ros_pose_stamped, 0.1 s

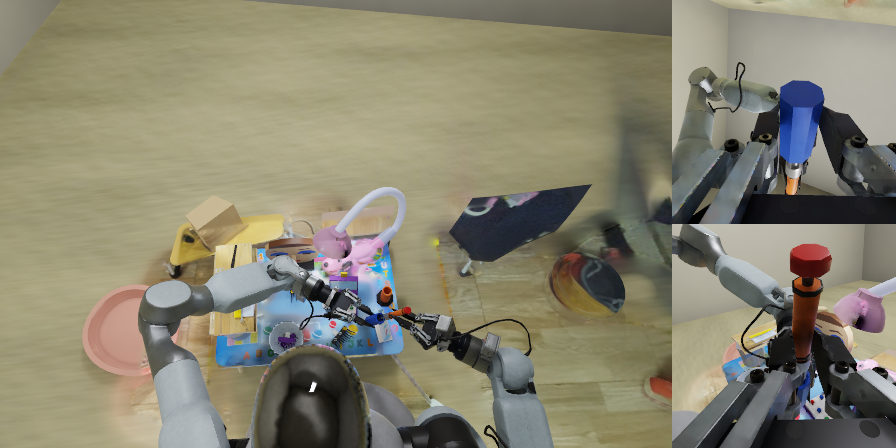R 293 -183 311, 51 86 -3, 85 -51 -13, 14. L 302 -139 203, -53 -85 -5, 84 -52 -13, 28. Camera 42 -32 1288, 47 -2 -88, -7 -100 -1
right_pose: {position: {x: 0.2926, y: -0.1831, z: 0.3109}, orientation: {x: -0.645, y: -0.312, z: -0.584, w: 0.382}}
right_gripper: {position: 0.0138}
left_pose: {position: {x: 0.3024, y: -0.1385, z: 0.2032}, orientation: {x: 0.611, y: 0.390, z: -0.623, w: 0.294}}
left_gripper: {position: 0.0277}

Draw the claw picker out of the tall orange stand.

right_pose: {position: {x: 0.2918, y: -0.1850, z: 0.3166}, orientation: {x: -0.644, y: -0.315, z: -0.583, w: 0.382}}
right_gripper: {position: 0.0000}
left_pose: {position: {x: 0.3026, y: -0.1368, z: 0.1969}, orientation: {x: 0.611, y: 0.390, z: -0.623, w: 0.293}}
left_gripper: {position: 0.0000}
